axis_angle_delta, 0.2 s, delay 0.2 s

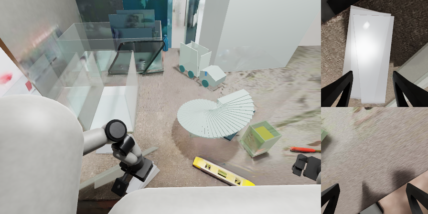R 270 -439 98, 35 -23 -91, -54 -84 0, 89. L 312 150 29, -1 -2 -100, 48 88 -3, 54. Base. Camera 65 58 650, 70 1 -71, -1 -100 -2

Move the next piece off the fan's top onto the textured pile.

right position: 0.0 0.0 0.0
left position: 0.5 -0.5 -0.5; rotation: 0.49 -0.43 -0.76 0.4; gripper: 5.5
base: 0.0 0.0 0.0
